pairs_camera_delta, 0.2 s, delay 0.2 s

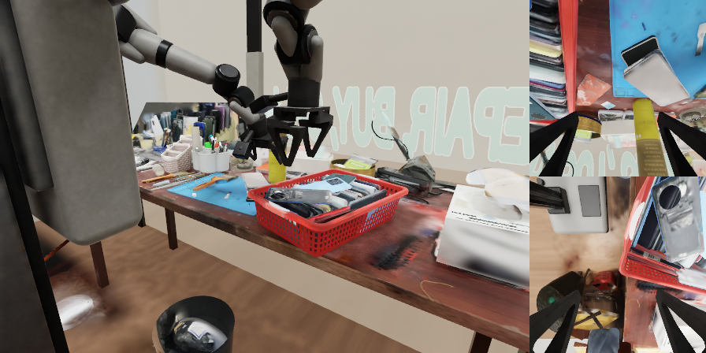R 67 -40 536, -2 96 29, 58 -23 78, 89. L 8 -53 839, 24 77 60, -84 -15 53, 89. Camera 349, 0 -95 -30

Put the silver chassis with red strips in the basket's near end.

L: position x=-13 y=-3 z=+23 rotation rx=-0.1 ry=-9.2 rz=-2.2 grip=+1
